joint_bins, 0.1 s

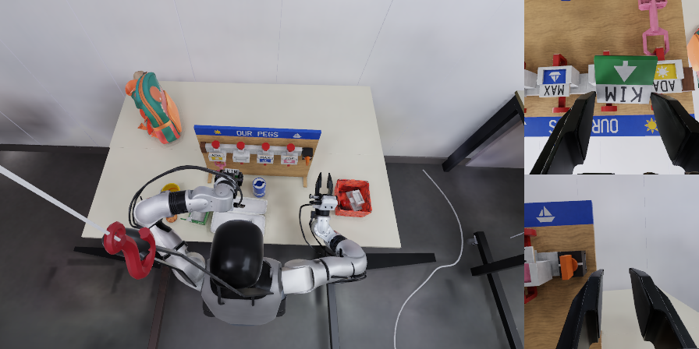R joints -36 -72 71 4 47 -69 -51, 339 -246 208, 89 -3 45, 0 -100 -5, 21. L joints -124 66 -80 -29 25 -12 -78, 313 63 254, 80 -3 -60, 7 100 4, 47. Camera -107 -45 1069, 46 1 -89, 4 -100 1

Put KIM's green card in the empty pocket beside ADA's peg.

128 128 128 128 128 128 128 70 131 125 126 124 146 139 127 9
